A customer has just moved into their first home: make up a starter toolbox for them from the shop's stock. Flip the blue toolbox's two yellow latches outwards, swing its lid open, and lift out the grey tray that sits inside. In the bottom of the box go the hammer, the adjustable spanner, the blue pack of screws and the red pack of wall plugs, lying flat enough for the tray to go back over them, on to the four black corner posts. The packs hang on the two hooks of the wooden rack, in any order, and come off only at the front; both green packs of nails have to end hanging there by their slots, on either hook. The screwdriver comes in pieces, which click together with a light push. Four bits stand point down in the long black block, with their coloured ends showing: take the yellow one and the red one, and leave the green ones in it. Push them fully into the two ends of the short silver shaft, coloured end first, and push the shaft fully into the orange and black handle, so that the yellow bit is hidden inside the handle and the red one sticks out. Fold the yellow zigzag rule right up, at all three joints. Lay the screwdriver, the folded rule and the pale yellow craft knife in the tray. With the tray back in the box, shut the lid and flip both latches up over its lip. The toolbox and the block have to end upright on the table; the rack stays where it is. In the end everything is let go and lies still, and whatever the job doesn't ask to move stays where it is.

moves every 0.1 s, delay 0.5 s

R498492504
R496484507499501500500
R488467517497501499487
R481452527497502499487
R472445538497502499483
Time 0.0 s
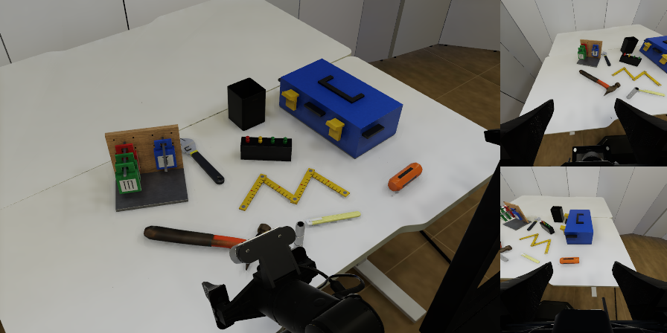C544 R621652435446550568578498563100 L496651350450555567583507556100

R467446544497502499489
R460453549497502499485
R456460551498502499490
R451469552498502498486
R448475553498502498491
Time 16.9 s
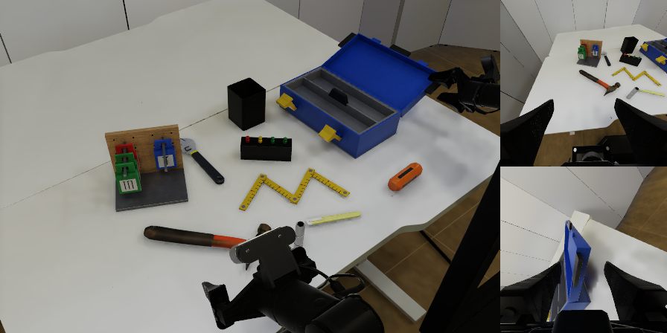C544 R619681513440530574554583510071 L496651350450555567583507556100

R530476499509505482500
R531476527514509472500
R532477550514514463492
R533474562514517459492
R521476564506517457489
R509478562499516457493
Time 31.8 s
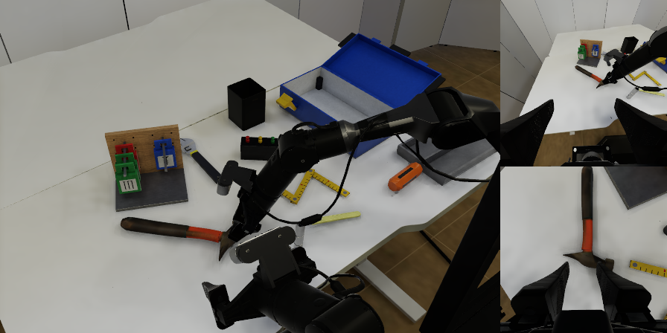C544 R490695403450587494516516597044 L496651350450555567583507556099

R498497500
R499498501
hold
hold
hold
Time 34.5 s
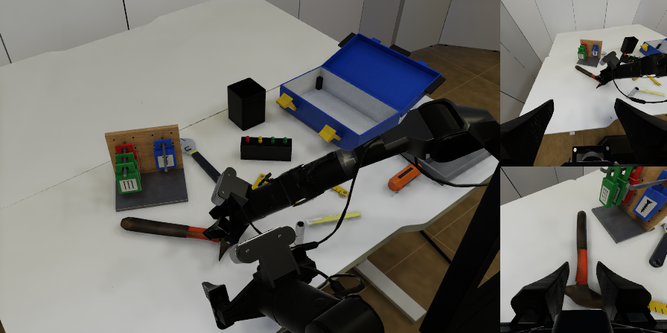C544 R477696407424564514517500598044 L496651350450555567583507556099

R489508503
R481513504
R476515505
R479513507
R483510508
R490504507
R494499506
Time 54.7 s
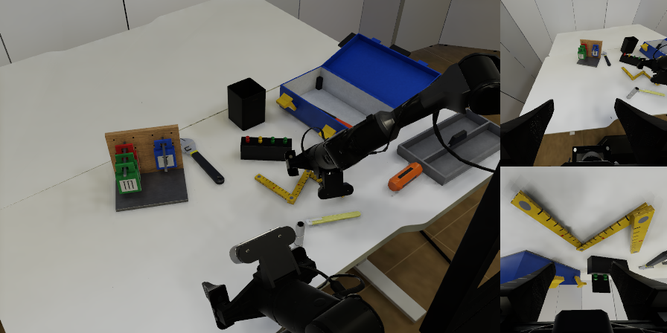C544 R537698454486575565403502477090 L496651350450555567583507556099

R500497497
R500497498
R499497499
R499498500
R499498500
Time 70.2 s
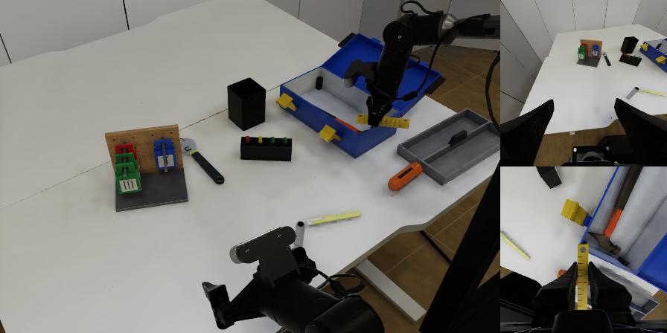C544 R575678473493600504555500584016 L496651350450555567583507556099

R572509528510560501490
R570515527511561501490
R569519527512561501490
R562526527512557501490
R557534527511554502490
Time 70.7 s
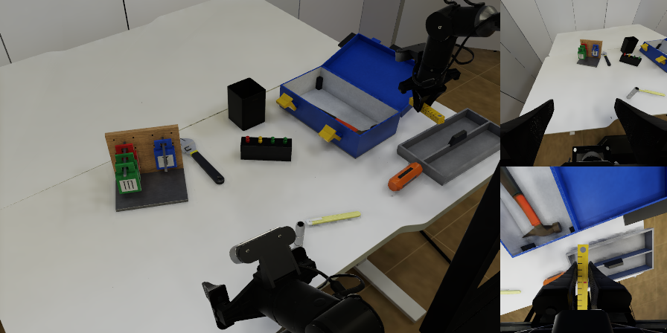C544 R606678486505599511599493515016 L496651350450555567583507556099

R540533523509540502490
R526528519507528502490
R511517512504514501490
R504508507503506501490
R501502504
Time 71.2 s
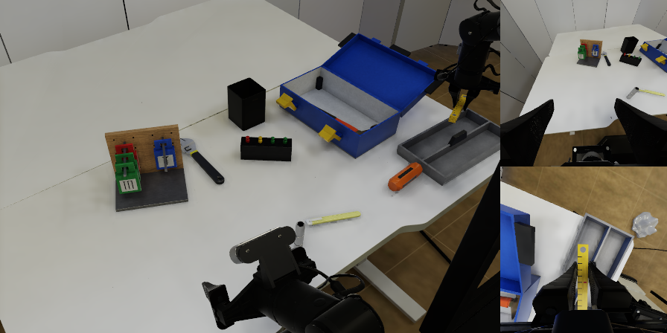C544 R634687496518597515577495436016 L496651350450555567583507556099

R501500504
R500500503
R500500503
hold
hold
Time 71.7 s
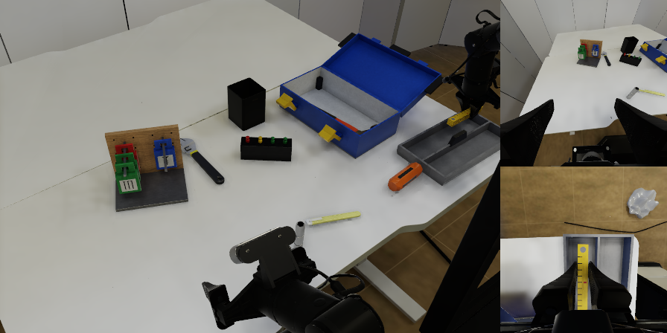C544 R641694500521597514558499419016 L496651350450555567583507556099

hold
hold
hold
R499508498
R498515498
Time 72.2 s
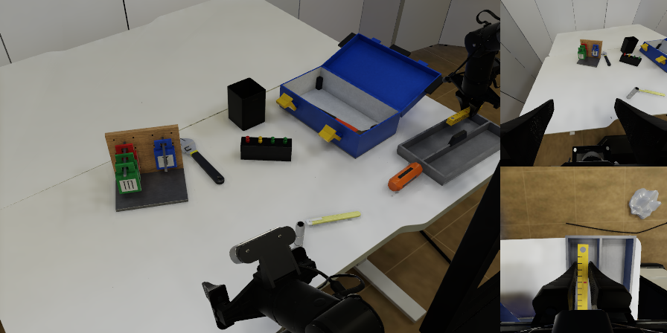C544 R641694501521597516559501419016 L496651350450555567583507556099

R496526498
R495534498499500500490
R495531499
R496524500
R496513501
R496506500
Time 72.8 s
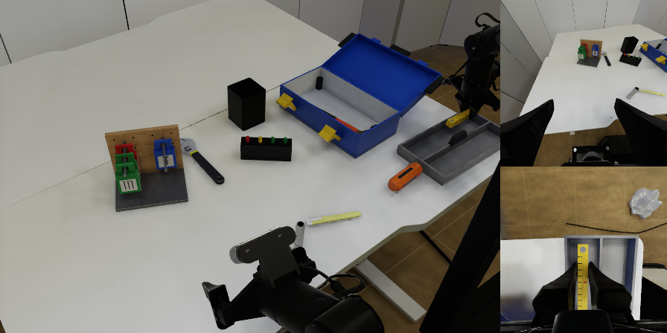C544 R641697501521597516558501419016 L496651350450555567583507556099

R497502500
R497502499
R497502499
R497502499
R497502499499499500514
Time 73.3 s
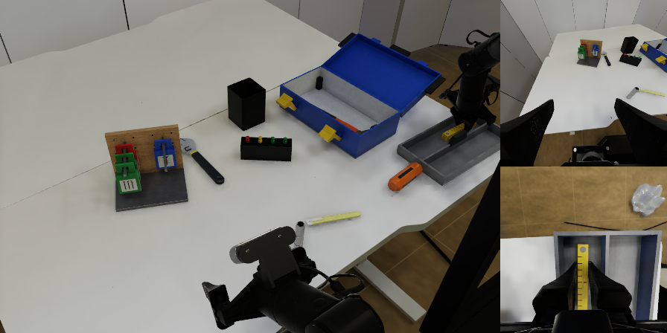C544 R641706501521597515557501418016 L496651350450555567583507556099

R497501499499499500508
R498501499499499500505
hold
hold
hold
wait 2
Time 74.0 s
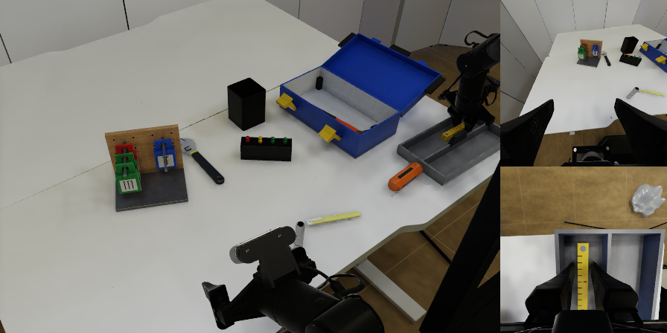C544 R640707500521597515558500419023 L496651350450555567583507556099

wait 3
R500492501
R500484501
R497466499501499499500
R495450498501497499500
R479445493500485498500
R464446487498475498500
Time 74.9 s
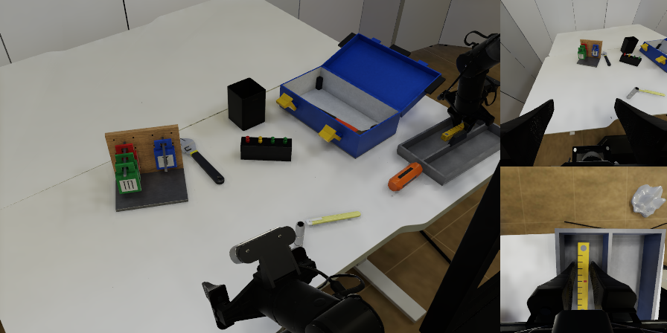C544 R640707500521597515559500419023 L496651350450555567583507556099

R449455481496465498500
R442462478495460499500
R438470474495457499500
R437474472496456499500
R437479468497455499505
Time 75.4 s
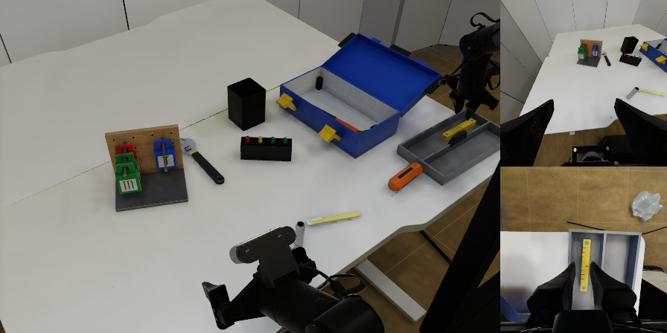C544 R634690499520596518569500427023 L496651350450555567583507556099

R437481466497455499505
R438486462497455499500
R439488460497455499500
R441492457497455500500
R443495455498455500500
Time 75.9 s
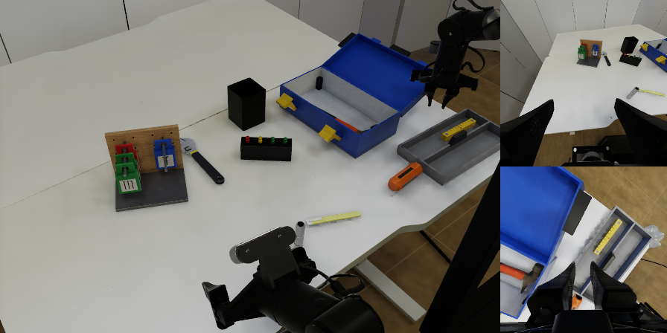C544 R610680491510598520596496473024 L496651350450555567583507556099

R445500452498455500500
R446503451498455500500
R448509449498456500505
R450512447498457501505
R452515446499457502500
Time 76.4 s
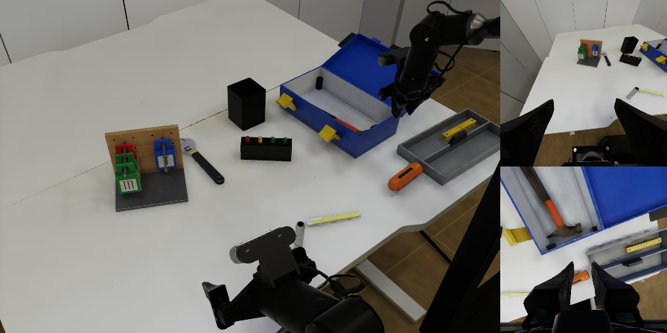C544 R581676472497598517590496542027 L496651350450555567583507556099

R453517445499458502500
R456521444500459503500
R458524443500459503500
R462527446500462503500
R465530449500464503500
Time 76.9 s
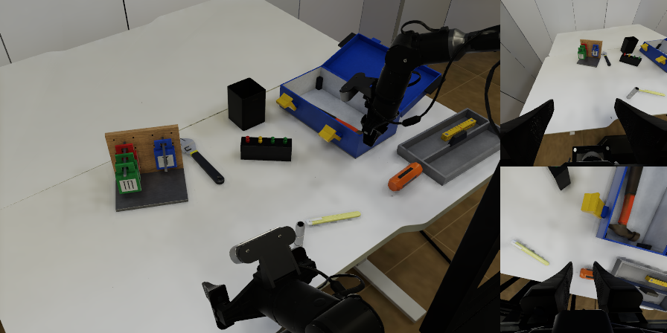C544 R561680449489599508548498588032 L496651350450555567583507556099

R473526462500473503500
R479521474500481503500
R487511487500490503500
R491504495500496503500
R494500498
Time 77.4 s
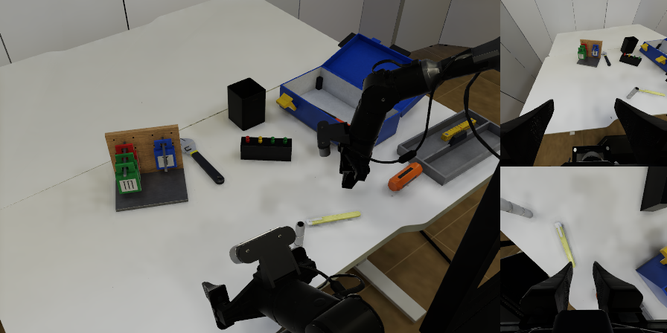C544 R546691426486599499493500600032 L496651350450555567583507556099

R496499499
R497499500
R497499500
R498499500
hold
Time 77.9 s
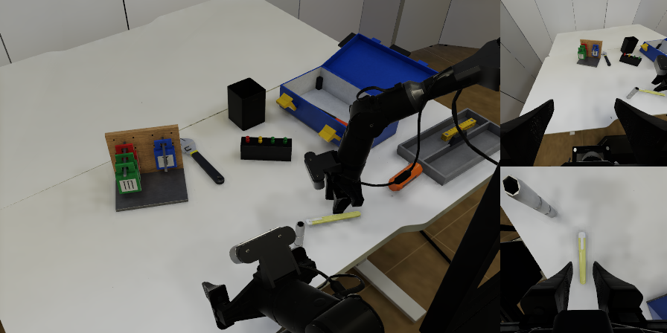C544 R542696419484599496476500597032 L496651350450555567583507556099

hold
hold
hold
R497507499 L498492505499501499500
R495514498 L497485510497502499500
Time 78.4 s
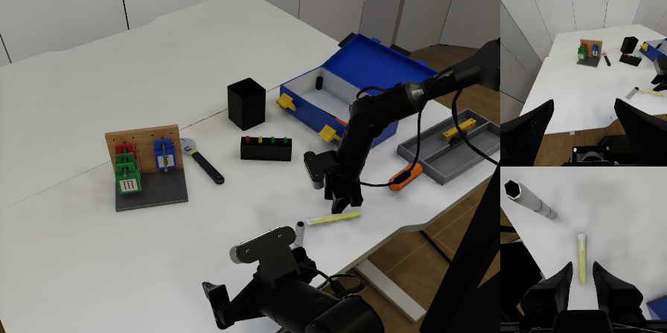C544 R542696419483599496477500597032 L496651350450555567583507556099

R493524498 L491469524495505498494
R492530497500499500500 L486457537494507497494
R494528498 L480454551493509497492
R496523498 L476457559493510497495
R499514499 L473467565493510497493
R502508499 L470475568494509496495
R503504499 L469485571494508496494
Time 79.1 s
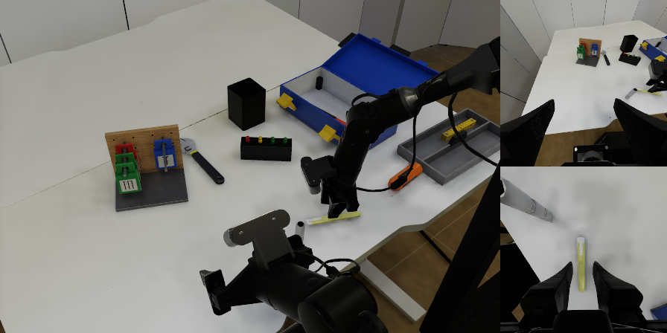C544 R539702418483598496477500597032 L494644355453560565584508553094

R504503499 L468492572494508496500
R504503499 L468502572495507496494
R504503499 L469509571495507497500
R503503500500500499468 L471517570496507497494
R503503500500500499468 L472523569496507497500
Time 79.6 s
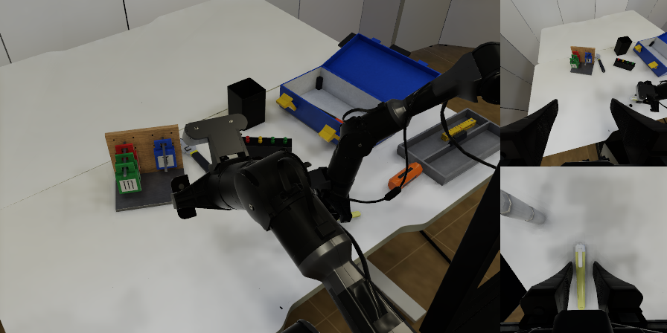C544 R537707418482598496476500597032 L482631380465570562590509542084

R503496501500500499482 L473529567496507497495
R503488501500500499486 L475534565496506497500
R509482516501500499486 L477541562496506496495
R513476530501499499486 L479545560497505496500
R521477549502499499490 L481550556497505497500
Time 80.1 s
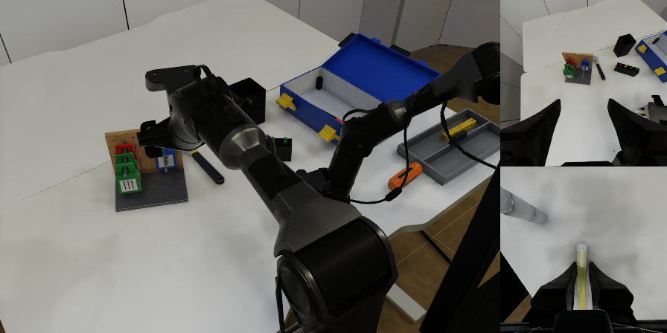C544 R538707418482598496476500597015 L468638408474579556594506534075

R529482561502498498490 L483553553497505497500
R536487564501498498490 L486554548497505497495
R540488563501498498490 L488555544497504497495
R545488558501497499490 L492544534498504498500
R548488555501497499490 L496533526499503499500
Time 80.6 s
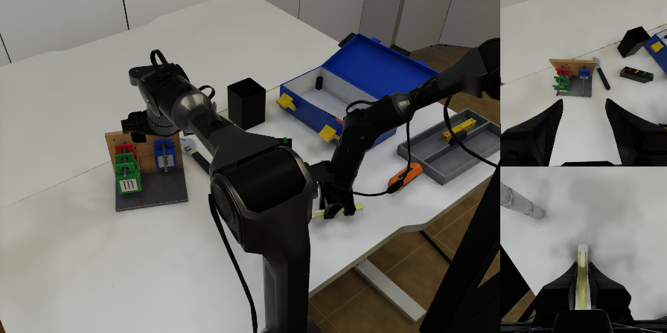C544 R541703425483598496475499597015 L458656432483584551596503527069

R552489551500497499490 L499516516
R555489548 L501505510
R559489543499497500490 L502499507
R561488539499497500490 L503497506
R564489533499496501490 L503497505
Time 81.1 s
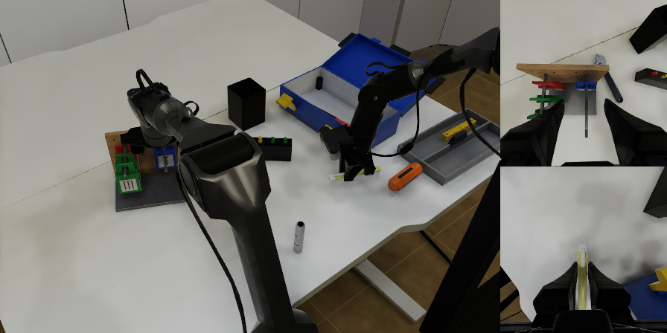C544 R557700450486599497472499596015 L452679446489588546597501523064

R566489528499496501490 L503498505
R566490521500496501490 L502498504
R564490516500496502490 L501499503
R550491509500497502490
R536492504499498502490
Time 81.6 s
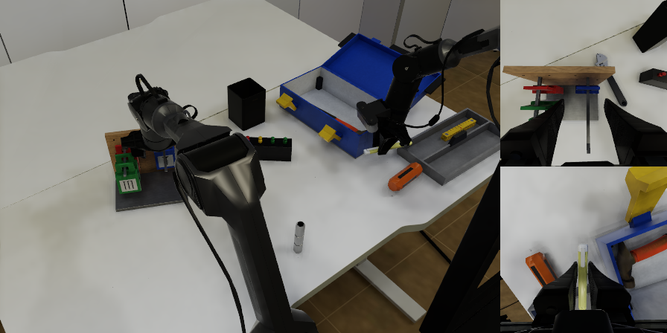C544 R581698468486599496469500595015 L452680448489588547597501522064

R519494500
R509495499
R503495498
R502495498
R502495498
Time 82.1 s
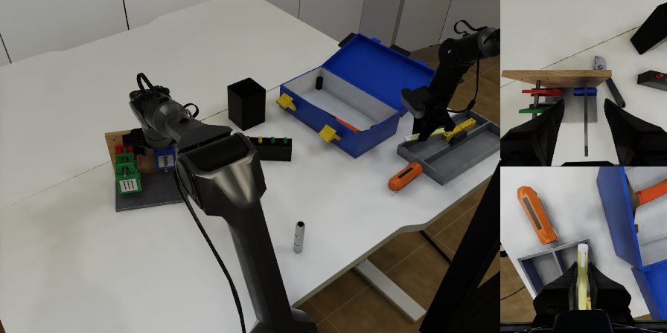C544 R603696474484599495466499594015 L452680449489587548598501522064

R502495498
R501496499
R501497499
hold
hold
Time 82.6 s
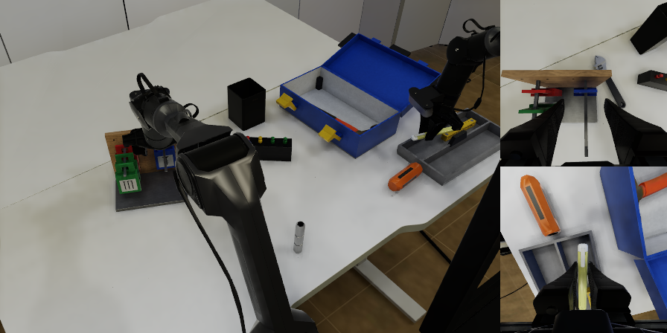C544 R606695475484598494465500594015 L452680449489587548598501522064

hold
hold
R500507500
R500514499
R500527499
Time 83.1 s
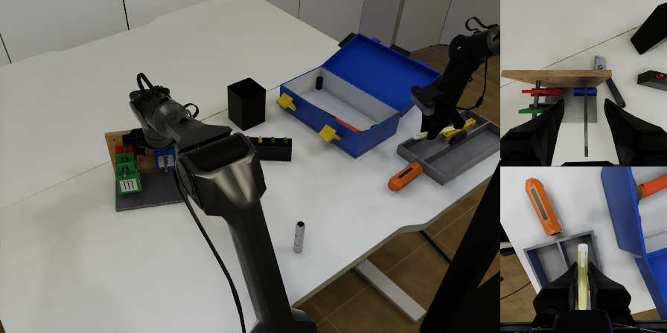C544 R606694474483598494465500594015 L452680449489587548598501522064

R500537499
R499535500
R499528500
R499517501
R500510500
R500506500
R500506499
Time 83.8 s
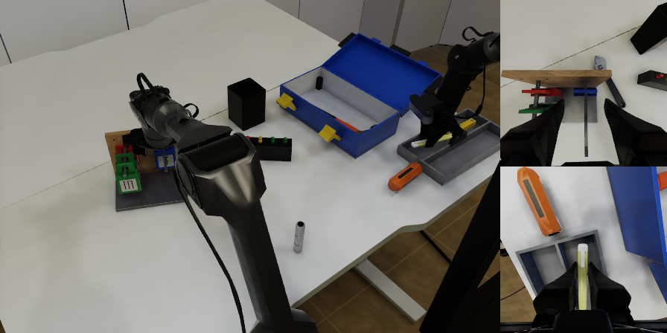C544 R606702473483598494465500594015 L452680449489587548598501522064

R500506499
R500506499
R500504499500499499514
R499502500500499499508
R500501500500499500505
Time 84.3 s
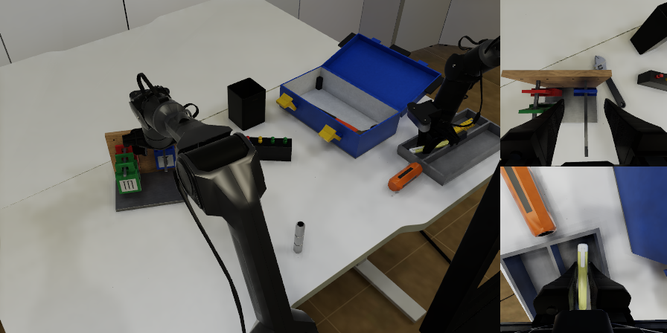C544 R606705473483598494465499594015 L452680449489587548598501522064

hold
hold
hold
hold
hold
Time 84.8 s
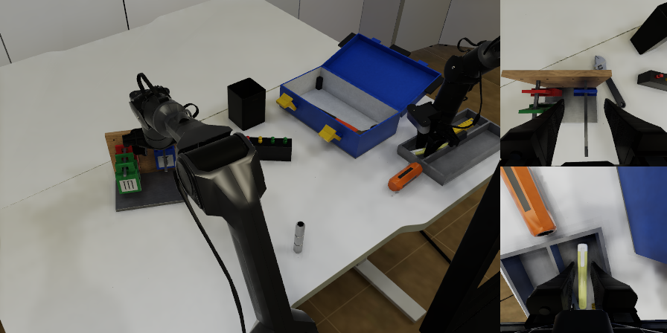C544 R606706473483598493465500594022 L452680449489587548598501522064

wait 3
R499494500 L500505504
R499489500 L499510508
R500476500 L498518513
R500463501 L498523517
R500463502 L498521515
R501469501 L498516512
R501481500 L498508507
